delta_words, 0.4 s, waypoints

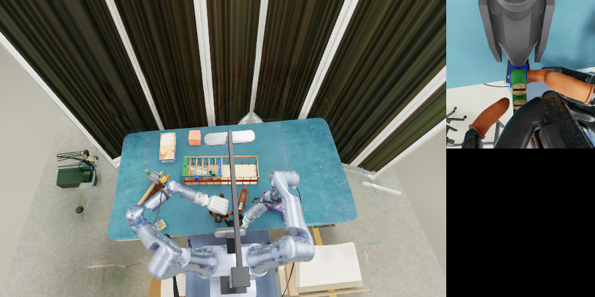R -11 1302 332, -60 42 68, -7 82 -57, 29, tips -37 93 115, -58 118 140, -43 77 79, -57 76 66, -73 78 57. L -47 1268 327, -8 87 -49, 99 0 -16, 28, tips 13 94 119, 35 124 141, 30 84 80, 44 81 69, 59 84 56. Camera 1354, -2 86 51, 100 2 0

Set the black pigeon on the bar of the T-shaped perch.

R right 47 up 7 near 18 tipaway 0 open 6t500500499i500499500l500500500 L up 31 away 14 tipaway 7 tipright 1 open 16t501498503i500504501l500500500
